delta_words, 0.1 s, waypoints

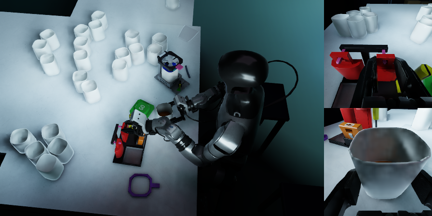R 22 1051 677, -92 31 -25, -26 0 97, 72. L -150 975 571, -93 32 16, 16 -2 99, 28. Camera 1090, 0 83 56, 100 0 0

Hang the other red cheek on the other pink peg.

R left 1 tipright 1 close 13 L left 6 down 1 tipaway 0 close 12
